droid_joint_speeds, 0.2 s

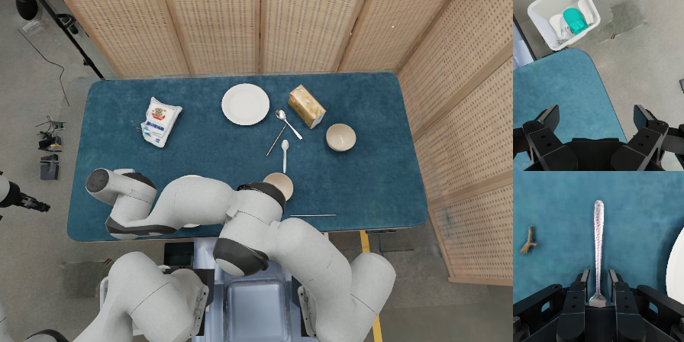R joints 53 55 19 -76 -19 128 27, 293 429 28, 0 0 -100, 7 -100 0, 21. L joints -47 -99 72 -123 88 70 165, 262 704 192, -1 0 -100, 32 95 0, 85. Camera 72 4 1107, 32 -1 -95, 1 -100 1

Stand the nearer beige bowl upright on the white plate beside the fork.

[-0.06, -0.24, 0.05, -0.16, 0.04, -0.08, -0.02, 0.73, 0.00, 0.00, 0.00, 0.00, 0.00, 0.00, 0.00, 0.00]
